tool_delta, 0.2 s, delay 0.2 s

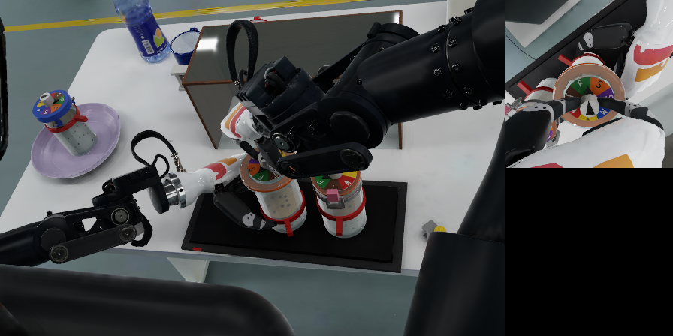R -125 555 435, 0 100 1, -67 -1 74, 18, tips -9 111 203, -9 154 207, -16 119 145, -37 124 145, -55 128 144. L -133 663 442, 66 65 -37, 48 1 88, 70, tips -17 101 185, -14 196 188, 1 134 131, 21 141 129, 39 150 128. Camera 715, -20 77 60, 97 25 0

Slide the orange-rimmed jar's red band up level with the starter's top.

R499499502500501476482i500500500m500500500 L493500498500499502454i500500500l500500500
